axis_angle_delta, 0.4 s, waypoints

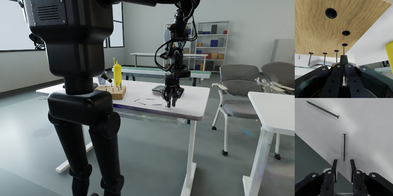R 235 -370 30, 0 0 -100, 75 -66 0, 25. L 386 125 84, 47 -53 -70, 75 66 0, 2. Camera -575 -596 339, 87 39 -31, 41 -91 0

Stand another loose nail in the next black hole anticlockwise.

right position: 0.0 0.1 -1.1; rotation: 0.91 -0.41 0.08 0.3; gripper: 2.6
left position: 0.0 0.0 -0.5; gripper: 0.0
